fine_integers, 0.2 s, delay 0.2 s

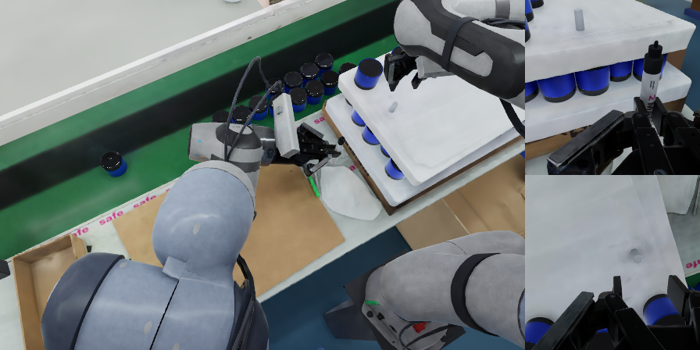R 373 -503 287, 0 3 -100, 35 94 3, 50. L 345 -322 178, -35 -87 -35, -93 37 0, 13. Camera 74 23 970, 35 -19 -92, -48 -88 0
37288,-50259,28670,-5525,-30876,-428,4969,34511,-32165,17781,11265,-16596,7794,1324

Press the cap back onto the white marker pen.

36314,-49654,27677,-5423,-30929,6,5004,34508,-32167,17782,11260,-16590,7794,33
